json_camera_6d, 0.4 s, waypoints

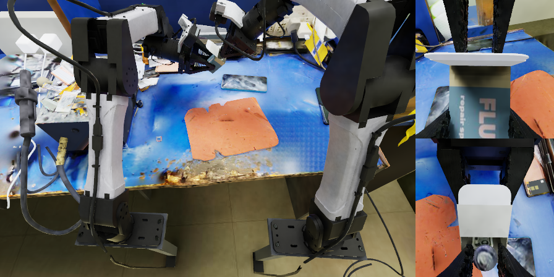R 47 -239 577, -57 26 78, 19 -88 43, 22. L 13 -224 620, 97 25 7, -20 88 -44, 37. Camera 562, -3 -53 -85
{"right": {"position": [0.047, -0.239, 0.577], "rotation": [-0.798, -0.397, -0.454, 0.192, -0.881, 0.433], "gripper": 0.022}, "left": {"position": [0.013, -0.224, 0.620], "rotation": [0.173, -0.406, -0.897, -0.197, 0.878, -0.435], "gripper": 0.037}}

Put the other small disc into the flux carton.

{"right": {"position": [0.047, -0.239, 0.578], "rotation": [-0.798, -0.398, -0.453, 0.192, -0.880, 0.434], "gripper": 0.033}, "left": {"position": [0.013, -0.224, 0.620], "rotation": [0.172, -0.406, -0.898, -0.196, 0.879, -0.435], "gripper": 0.034}}
